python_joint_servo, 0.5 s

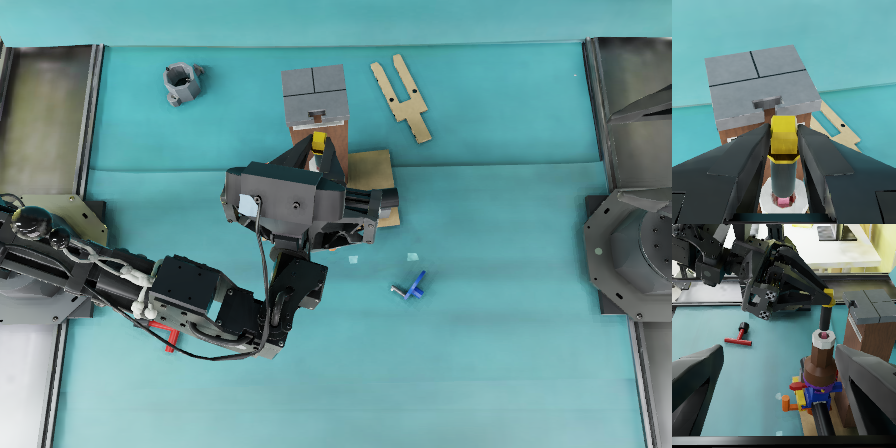R joints -6 -65 43 10 30 -9, 1 -230 404, 1 99 -14, 100 -1 -1, 60. L joints -18 15 -1 73 93 -108, 65 26 289, 95 -18 -27, -18 -98 3, 13. Camera -158 -3 784, 26 2 -96, 0 -100 -2
right.servo_j([-0.103, -1.134, 0.758, 0.177, 0.526, -0.151])
right.gripper.move(0.060)
left.servo_j([-0.314, 0.254, -0.022, 1.281, 1.617, -1.879])
left.gripper.move(0.013)

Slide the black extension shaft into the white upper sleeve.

left.servo_j([-0.318, 0.283, -0.019, 1.297, 1.637, -1.911])
left.gripper.move(0.000)
